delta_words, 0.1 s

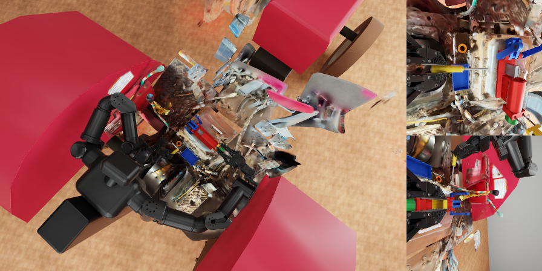R 100 1304 131, -68 35 65, 70 1 72, 20. L -210 1397 93, 46 88 10, 63 -25 -73, 16. Camera 1586, 0 99 15, 100 0 0

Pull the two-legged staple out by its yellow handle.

R right 12 up 23 near 3 tipnear 1 ccw 1 tipright 4 close 12 L right 0 tipaway 0 close 16
